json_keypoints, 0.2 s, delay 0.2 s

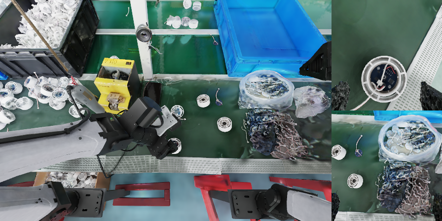R 277 -348 319, 48 2 -88, 2 -100 -1, 94. L 186 -8 59, 3 -62 -78, -80 -49 36, 72. Camera 52 -2 565, 45 1 -89, 1 -100 -1
{"right": {"points": [220.1, -350.2, 424.4, 276.4, -290.8, 319.7, 278.6, -404.8, 318.4]}, "left": {"points": [182.0, 66.4, 153.2, 149.3, -30.7, 75.6, 222.3, 14.1, 43.0]}}

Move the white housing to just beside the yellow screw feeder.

{"right": {"points": [220.1, -350.1, 424.5, 276.3, -290.7, 319.8, 278.6, -404.7, 318.4]}, "left": {"points": [180.5, 55.5, 130.6, 146.4, -39.9, 51.6, 219.2, 5.4, 18.8]}}
